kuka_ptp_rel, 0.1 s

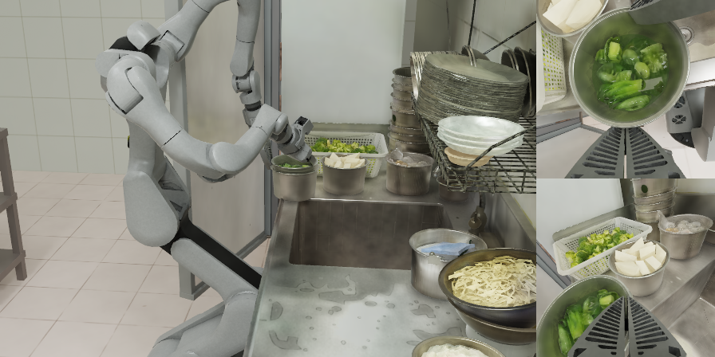R joints -44 -2 -61 -93 64 -53 -24, 467 345 139, 34 72 -61, 82 -54 -19, 2. L joints -57 -2 -155 -150 -153 -23 1, 316 401 103, 21 20 -96, -15 -96 -23, 0. Camera 528 -1768 851, -9 93 -34, 99 10 0

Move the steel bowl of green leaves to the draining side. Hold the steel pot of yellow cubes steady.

R: PTP_REL {A1 0.41, A2 0.45, A3 1.06, A4 -0.69, A5 1.27, A6 -1.44, A7 -1.29}
R: GRIP(0.0)
L: PTP_REL {A1 0.09, A2 0.02, A3 -0.10, A4 0.18, A5 -0.11, A6 0.09, A7 0.01}
